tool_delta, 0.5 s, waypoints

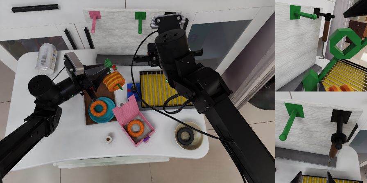R 70 501 342, -10 58 81, 99 1 12, 30. L -101 579 313, 83 -1 55, 55 -16 -82, 18. Camera 761, 0 93 38, 100 0 0

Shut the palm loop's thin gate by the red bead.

R490415407533496474501 L500500500500500500482
